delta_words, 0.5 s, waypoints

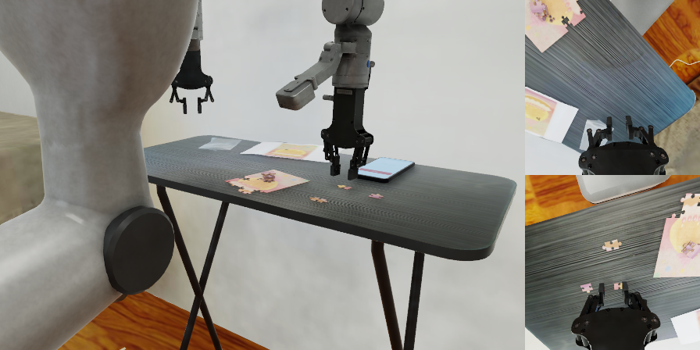R 138 194 708, -1 100 1, -68 -1 74, 29. L -150 118 931, 0 100 0, -99 0 -17, 23. Camera 238, 0 28 96, 100 0 0

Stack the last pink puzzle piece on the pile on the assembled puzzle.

R right 50 down 19 near 24 ccw 11 close 1 L right 0 tipaway 0 close 1
